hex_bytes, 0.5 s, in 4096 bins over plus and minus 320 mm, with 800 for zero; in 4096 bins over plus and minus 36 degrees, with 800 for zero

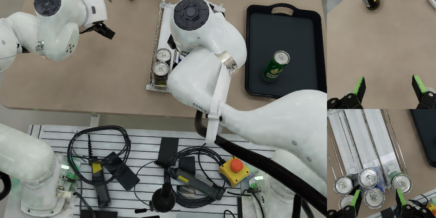R 100 787 477, 13 94 31, 91 1 -42, 64. L -208 886 651, 18 88 43, 82 11 -57, 83. Camera 980, 1 93 36, 100 -1 0

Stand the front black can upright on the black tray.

6D063B82A7277C9A1D399800800800800800800000
